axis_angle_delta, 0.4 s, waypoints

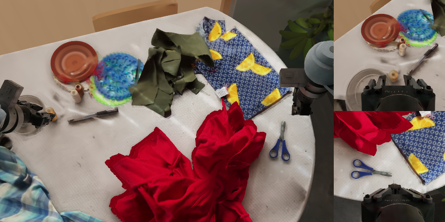R 406 -473 59, 0 0 -100, 92 -38 0, 1. L 645 181 69, 31 -36 -88, -76 -64 0, 43. Camera 85 26 1236, 36 -13 -93, -34 -94 0

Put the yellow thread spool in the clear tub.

right position: 0.6 0.4 1.1; rotation: 0.20 -0.41 0.89 0.7; gripper: 0.0
left position: 0.3 -0.2 -1.4; rotation: 0.37 0.70 0.61 0.3
